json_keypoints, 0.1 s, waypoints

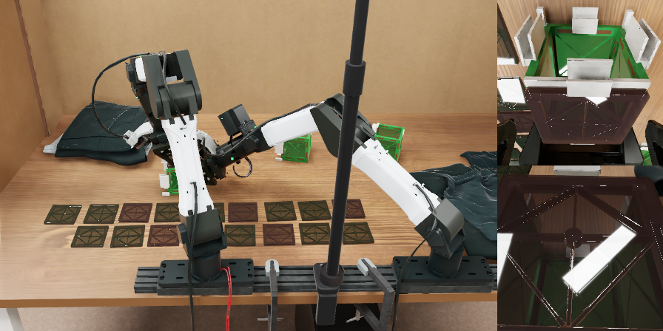R 362 308 45, 1 85 -52, 100 -1 1, 77. L 359 341 109, 3 -31 -95, 100 2 2, 91. Camera -862 171 862, 84 -1 -54, -1 -100 0
{"right": {"points": [360.4, 205.3, 107.2, 313.1, 308.2, 44.4, 410.5, 307.4, 45.2]}, "left": {"points": [355.6, 378.1, 223.5, 414.0, 342.3, 110.5, 303.5, 340.4, 108.1]}}

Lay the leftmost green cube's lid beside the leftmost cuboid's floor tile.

{"right": {"points": [362.4, 204.9, 107.4, 319.2, 307.3, 44.9, 405.6, 307.6, 45.2]}, "left": {"points": [359.1, 373.4, 208.6, 414.6, 333.4, 95.2, 302.8, 332.0, 96.1]}}
